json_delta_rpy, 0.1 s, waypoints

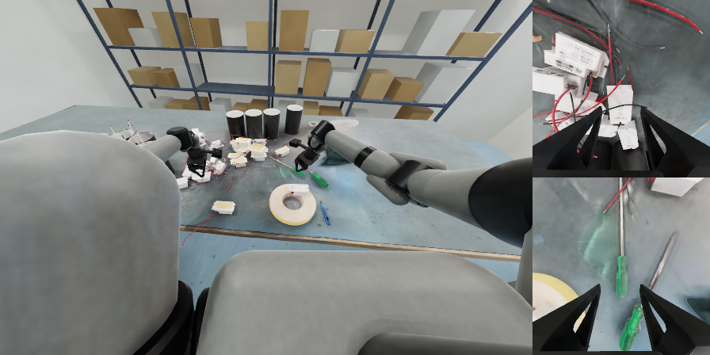R 613 -113 53, 20 22 -96, 72 -69 -1, 59. L 573 362 59, -1 0 -100, -98 -20 1, 59. Base. Camera 64 61 547, 69 0 -72, 0 -100 1

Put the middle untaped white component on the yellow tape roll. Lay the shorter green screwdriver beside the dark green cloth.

{"right": {"position": {"x": -0.5, "y": 1.4, "z": -0.7}, "rotation": {"roll": -0.1, "pitch": -0.2, "yaw": -0.1}}, "left": {"position": {"x": -0.5, "y": 0.0, "z": -0.1}, "rotation": {"roll": 0.2, "pitch": 0.2, "yaw": 0.3}, "grip": 0.67}}
